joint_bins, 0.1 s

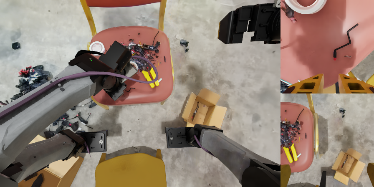R joints -12 76 98 -83 -6 -12, 275 -269 322, 50 1 -87, 3 -100 1, 94. L joints -37 85 52 -50 1 11, 211 70 69, 9 -8 -99, -74 -67 -1, 18. Camera 76 -4 607, 19 -3 -98, -5 -100 2

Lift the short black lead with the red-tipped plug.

128 128 128 128 128 128 255 128 128 127 129 127 128 49
